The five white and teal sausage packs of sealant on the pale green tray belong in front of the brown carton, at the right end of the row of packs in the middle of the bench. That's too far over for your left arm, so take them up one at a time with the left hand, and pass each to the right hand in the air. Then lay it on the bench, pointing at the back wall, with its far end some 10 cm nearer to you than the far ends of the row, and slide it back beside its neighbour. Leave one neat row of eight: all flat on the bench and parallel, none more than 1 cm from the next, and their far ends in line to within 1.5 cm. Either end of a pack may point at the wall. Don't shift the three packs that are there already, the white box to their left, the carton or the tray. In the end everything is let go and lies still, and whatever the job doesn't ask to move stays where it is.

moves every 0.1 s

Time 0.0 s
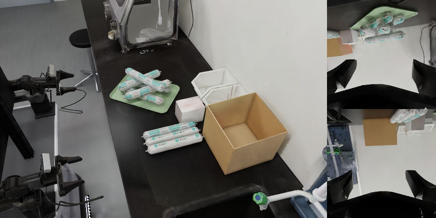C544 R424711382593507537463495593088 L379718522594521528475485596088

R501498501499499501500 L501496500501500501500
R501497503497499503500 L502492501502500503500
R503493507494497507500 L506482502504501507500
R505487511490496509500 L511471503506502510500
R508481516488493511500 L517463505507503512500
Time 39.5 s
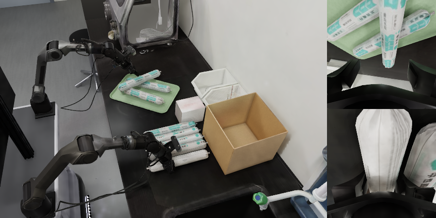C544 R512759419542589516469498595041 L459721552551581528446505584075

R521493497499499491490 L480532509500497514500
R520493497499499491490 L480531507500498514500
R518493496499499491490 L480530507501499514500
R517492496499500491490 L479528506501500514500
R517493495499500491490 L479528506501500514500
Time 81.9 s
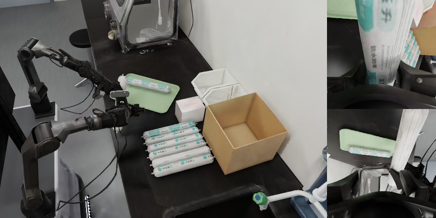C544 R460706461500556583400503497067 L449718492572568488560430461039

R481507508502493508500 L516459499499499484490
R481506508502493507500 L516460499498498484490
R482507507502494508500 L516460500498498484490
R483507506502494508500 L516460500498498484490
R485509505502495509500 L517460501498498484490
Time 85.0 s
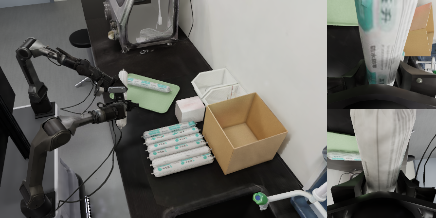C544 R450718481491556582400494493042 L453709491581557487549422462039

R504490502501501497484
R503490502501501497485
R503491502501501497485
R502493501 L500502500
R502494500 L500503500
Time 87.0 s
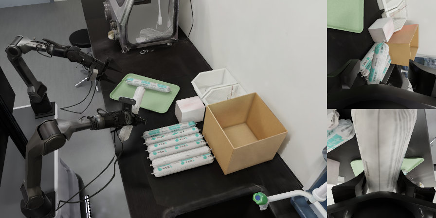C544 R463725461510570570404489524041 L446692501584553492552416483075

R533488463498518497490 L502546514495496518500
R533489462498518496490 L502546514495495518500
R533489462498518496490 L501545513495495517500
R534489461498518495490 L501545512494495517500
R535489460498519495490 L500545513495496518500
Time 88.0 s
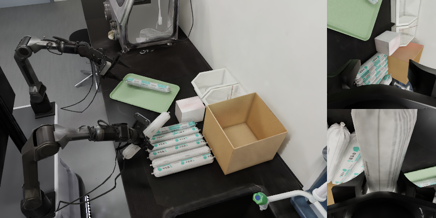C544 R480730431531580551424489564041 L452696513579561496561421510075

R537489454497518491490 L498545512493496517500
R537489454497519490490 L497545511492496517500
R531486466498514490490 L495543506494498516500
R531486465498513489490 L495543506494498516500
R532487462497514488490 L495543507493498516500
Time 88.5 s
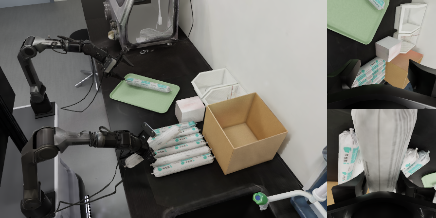C544 R487733418539582542437491577041 L455698519577564498563425521075

R535489455497516488490 L495544510492497516500
R532486464497513488490 L493542506494499515500
R532485462497513488490 L494542505493499515500
R533487460497513488490 L494543506492498516500
R535490453496515488490 L495544508491497516500
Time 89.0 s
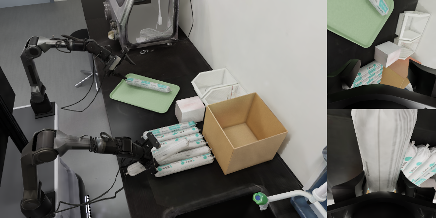C544 R493735405546583532451493587041 L457701524575566498563429532075

R531489462496512488490 L493542504493499516500
R531495463496512489490 L493543506492498516500
R531501462495511490490 L494544509490497516500
R529500466495509490490 L493543507491497515500
R526508472495507492490 L493545509489497516500
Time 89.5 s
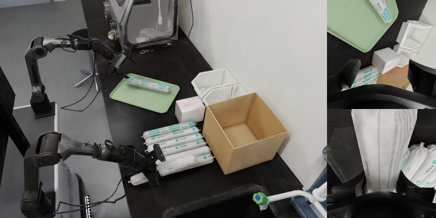C544 R497740394549584523465495594041 L459704530572569499562435544075

R524516479494505494490 L493545510488496516500
R522523487494503495490 L494546514486495516500
R520526491494501495490 L494547514485494516500
R521519495495500493490 L494548514484494516492
R521512497495499491490 L493548513484494516492
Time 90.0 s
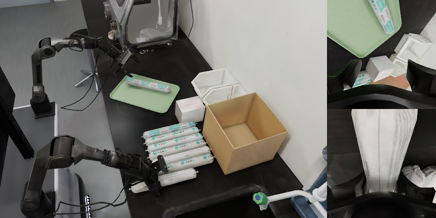C544 R497757391542589518470495595041 L462710540569572498558446561070

R520504497496498490490 L492548512484495516500
R519498495496498490490 L492547512483495515500
R521495495496498490490 L491546511483495515500
R522494496496498491490 L491546510483495515500
R529492499496498491490 L490546509482496514500
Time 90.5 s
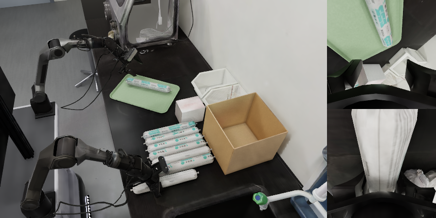C544 R499758392543589517470496595041 L465717550566575497550460577068

R535491502497498491490 L490545509482496514500
R541490504497498492490 L489545508482496514500
R543489505496498493490 L489544507481496513500
R544488506496498493490 L488543506481497513500
R542489505496498493490 L487541503482498512500
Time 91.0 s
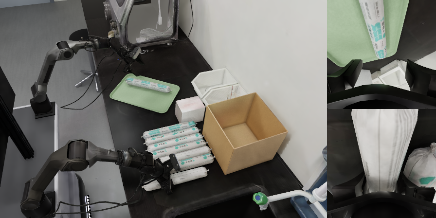C544 R511758395543589517470496595041 L467725561564577494539475589068

R535489503496498492490 L486537497484500512500
R531490501496498492490 L486534494485501511500
R529490501496498492490 L486532492486502510500
R527491501496498492490 L485531491487502510500
R525491500496499493490 L485529490487503510500
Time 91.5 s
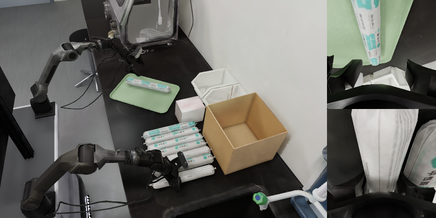C544 R519759398543588517470496595041 L468731567563577492531484594068

R520491498496499493490 L485526486489504510500
R517492497497499493490 L485525484489505510500
R517493497497498492490 L485526484490505509500
R518495498497498492490 L484527485490505509500
R518495498497498492490 L484527486490505509500
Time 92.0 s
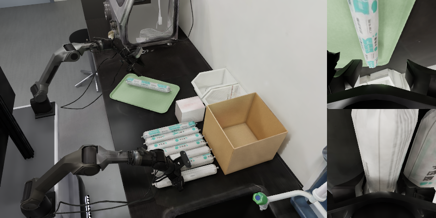C544 R521759399544588517470496595041 L468733569563577491528488595068

R517496497496499493490 L485526485490505509500
R514496497496499493490 L485523483491506509500
R512496496496499493490 L485521481491507509500
R511496496497499494490 L485519479491507509500
R511496496497499494490 L484520479492507509500
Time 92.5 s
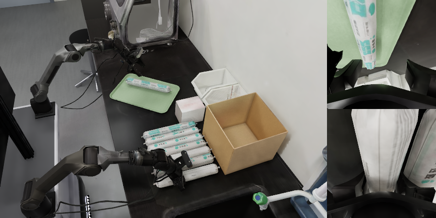C544 R523759399544588517470497595041 L468734571563577491526490596068

R511496496497499493490 L484520479492507509500
R510496496497499494490 L484520479492508509500
R508496496498499495490 L485519481493507508500
R505496497499500497490 L487515484494506506500
R503496497 L491510489496504504500
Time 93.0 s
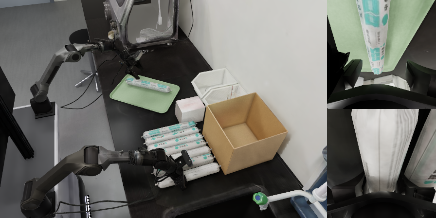C544 R524759399548586516468500595041 L465738567558580484531497595068

R502496497 L495504493498503503500
R502497497 L498501497
R502497498
R501497498
R501497498
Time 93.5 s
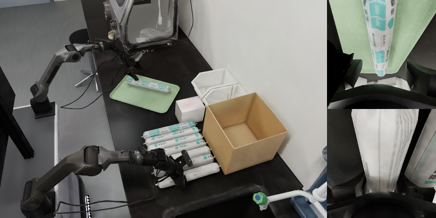C544 R525759399548586516468500595041 L464739565556581481533499594068

R501497498
R501498498
R501498498
R501498498
R501498498
R501498499
R501498499
R501498499
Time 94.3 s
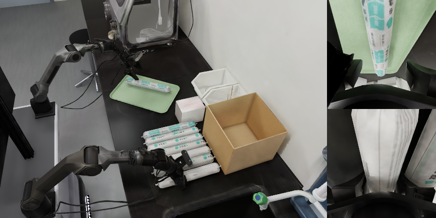C544 R525759399548586516469500595041 L464739566556581482533499594068

R500498499
hold
hold
R500498501
R500499501500499500514
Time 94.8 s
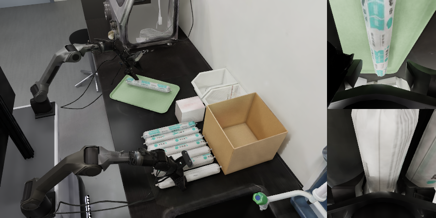C544 R525759399548586515469500595043 L464739566556581482533499594068

R500499501500499500512
R500498502501499500507 L503505501500499499500
R496504504502499503500 L505510501
R495507506506499505500 L509521501
R496506507510500506500 L512529500500499498500
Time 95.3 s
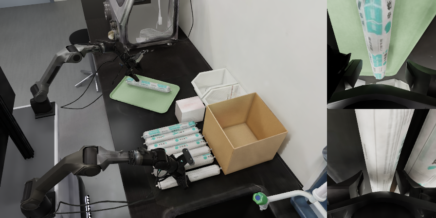C544 R528754399552583519468498595052 L465743567556581482532499595068

R498504506517500507500 L513532498
R499505507521499508500 L513531495
R500506507524498509500 L511526494
R500505508525498509500 L509521493500500500500
R499505509526498509500 L506514495
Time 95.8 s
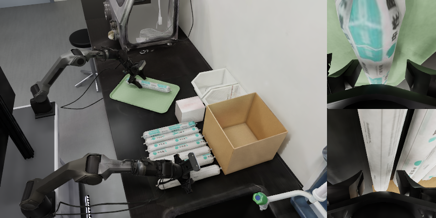C544 R532750399551576540470472591052 L468755565556581482532499595068

R499504509526498509500 L505508496
R499505510524498508515 L504502498500500499460
R498507511522498508515 L503499499500500499460
R495510516517498507507 L503499498500500499475
R491513521513498507500 L502499500500500499486
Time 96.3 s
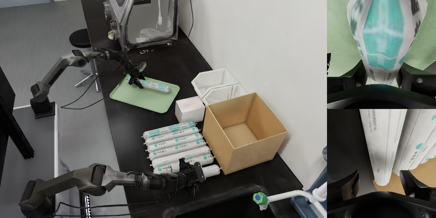C544 R536749398551567555474451583067 L469756564556581482532499595040

R487513530509497506500 L502499499500500499488
R484513536507497506500 L502499499500500499489
R482513540506497506500 L501496499500500499489
R481507543506496505500 L500492499
R482503538506496504500 L497483498
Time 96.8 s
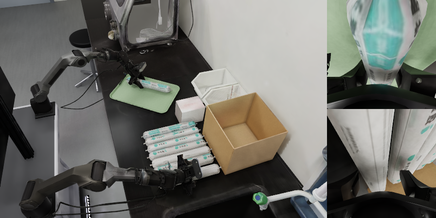C544 R534752405550566556475449583067 L469756564556581482532499595038

R482502534506495505500 L494475496499501500490
R484503528506495505500 L490462495
R485502523506496505500 L487450494
R486501521506496505500 L488441492504502497490
R486501521506495506500 L493435493507503494490
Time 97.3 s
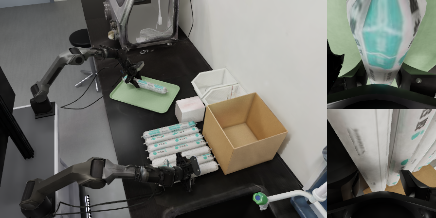C544 R533752408550566556475450583067 L463752561549584479535503593038

R486501519506495506500 L500435488512505491490
R486500517507494506500 L504439483514508489490
R490499506506494505500 L506445475516511489490
R494499496505494505500 L507450472517513489490
R496500491505495505500 L507451472518514489490
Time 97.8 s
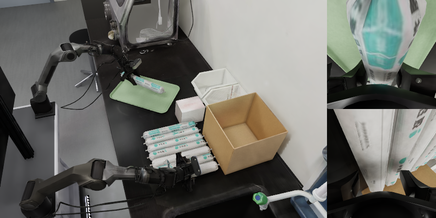C544 R533751407548565559473447581067 L461740551550585483549488586038

R497503485504497505500 L507451474518513489490
R493501485503498506500 L507452476518513488490
R488498488503498507500 L507452477518512488490
R482487494503496506500 L507453478518512487490
R478473498503493504500 L507454478518512487490
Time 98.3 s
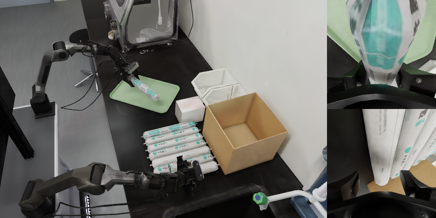C544 R532746400546566560473446580067 L460733539550586488566471569038

R471469509502489501500 L507455478517512487490
R466473518501485499500 L507456479517512486490
R472487518502487500500 L508460488513508487490
R470492526503485499500 L509462490512507487490
R466493533503483499500 L509462489512507487490
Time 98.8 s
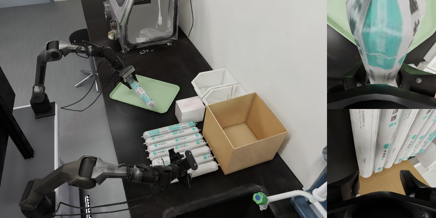C544 R525734403543564564458451577067 L459728529552585490576459551038

R466493534503483499500 L509462491512506486490
R464491536504482498500 L509462488512507486490
R462490538504481497500 L509461486512508485490
R464492535504482498500 L509462489512507486490
R463492535504482498500 L509462488512508485490
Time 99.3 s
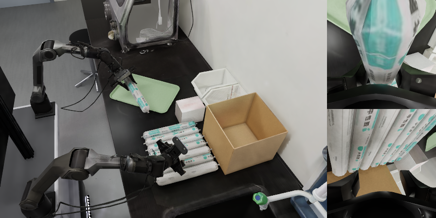C544 R515728414536561570438459567067 L458724521554583491580451534038

R460492536504481498500 L509462487512508485490
R461495533505482499500 L510463489511507485490
R459495534505482498500 L510463488512507484490
R458495535506481498500 L510462487512508484490
R460496533506483499500 L510463489511507484490
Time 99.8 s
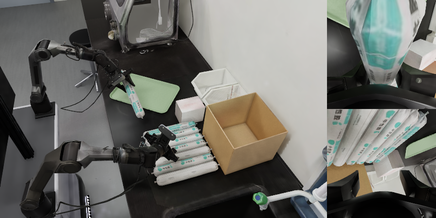C544 R504722424529558576422468553067 L456722513557582492582444515038

R459496534506482498500 L510463488511508484490
R456496534506482498500 L510462486511508483490
R459498532506483499500 L511463488510507483490
R457498532506482499500 L511463487510508483490
R455498533507482498500 L511463486511508482490
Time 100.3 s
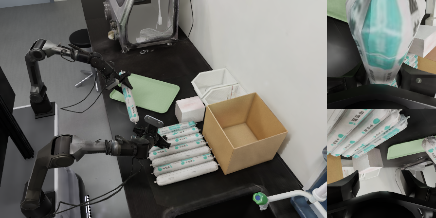C544 R492717434521554581409480537067 L454719506560579492579439497038

R457500530507483500500 L511463488510507482490
R456500531507482499500 L511463486510508482490
R454500532508482499500 L511463485510509482490
R456502529507483500500 L512463487509508482490
R454502530508483499500 L512463486509508481490
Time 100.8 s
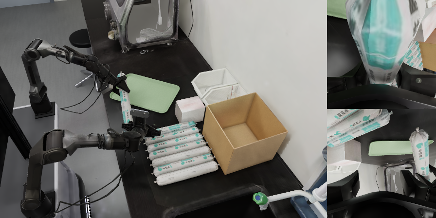C544 R480714443513550586402492519067 L452718498563577491574436478038

R452502530508482498500 L511462484509509480490
R456502527508484499500 L511462486508508481490
R459502526508485500500 L512462486507508481490
R462503523508486501500 L512463487506507482490
R465504521507488502500 L513463489506506482490
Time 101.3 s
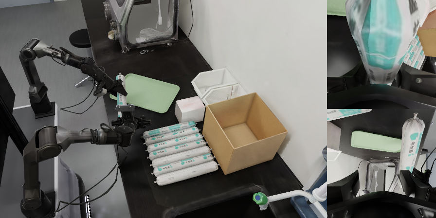C544 R467711452504546589400506502067 L450716492566574488566435463038

R468505518507489503500 L513464491505505482490
R474506514506491506500 L514464494503503483490
R477507513506492507500 L515465495502502484490
R478507512505493507500 L515465496502502484490
R478507512505493507500 L515465496502502484490
